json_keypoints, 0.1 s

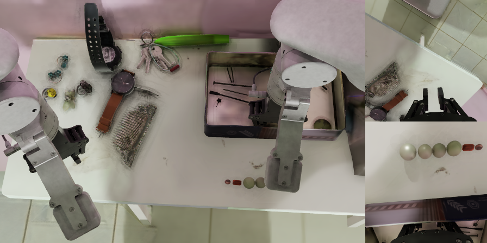R 410 -122 18, 0 1 -100, 6 100 1, 22. L 330 197 73, 0 0 -100, -54 84 0, 17. Camera 138 -6 708, 37 4 -93, 2 -100 -4
{"right": {"points": [409.5, -123.0, 138.3, 408.8, -143.3, 18.2, 411.2, -101.5, 18.4]}, "left": {"points": [329.8, 197.2, 192.7, 319.6, 212.4, 72.7, 339.5, 181.1, 72.7]}}

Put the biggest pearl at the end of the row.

{"right": {"points": [412.2, -123.1, 161.0, 412.1, -132.4, 41.0, 413.3, -112.5, 41.1]}, "left": {"points": [329.8, 197.2, 192.7, 319.7, 212.3, 72.6, 339.5, 181.2, 72.7]}}
